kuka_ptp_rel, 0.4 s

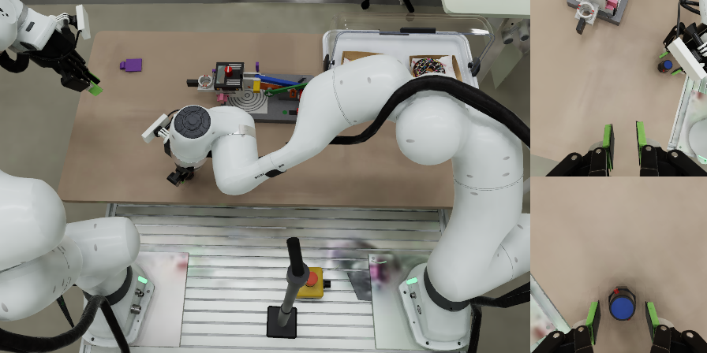R joints 24 39 51 -101 -48 135 44, 270 245 32, 15 21 -97, 82 -57 1, 56. L joints 14 -28 7 -133 -23 98 93, 386 438 251, -2 -43 -90, -92 -36 19, 30. Camera -208 25 1051, 42 1 -91, 2 -100 0

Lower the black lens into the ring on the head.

R: PTP_REL {A1 0.93, A2 1.56, A3 -1.02, A4 0.80, A5 -1.25, A6 0.61, A7 0.56}
R: GRIP(56.8)
